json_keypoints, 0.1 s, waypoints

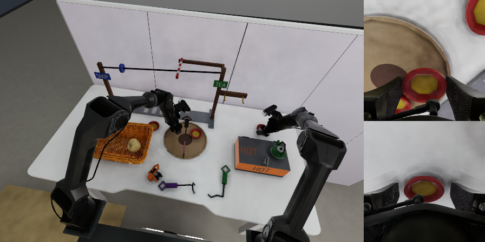R 518 -373 16, 32 28 -90, -65 76 0, 77. L 421 74 47, 13 -19 -97, 81 59 0, 59. Camera -95 -26 758, 62 8 -78, 17 -98 3
{"right": {"points": [478.9, -407.0, 124.7, 549.6, -409.6, 16.4, 486.1, -336.2, 16.6]}, "left": {"points": [404.7, 96.8, 164.1, 452.7, 97.4, 47.3, 388.8, 51.1, 47.4]}}

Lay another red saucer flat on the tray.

{"right": {"points": [481.1, -403.6, 124.8, 553.1, -404.2, 17.1, 487.9, -331.5, 17.4]}, "left": {"points": [404.5, 97.1, 164.1, 436.1, 85.6, 47.4, 405.5, 63.3, 47.4]}}
